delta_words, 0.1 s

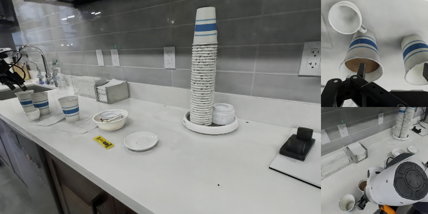R -745 189 895, 13 91 40, -94 -1 35, 88. Camera 337, -2 34 94, 100 5 0

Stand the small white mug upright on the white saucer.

R right 60 down 26 near 54 tipnear 7 ccw 18 close 1
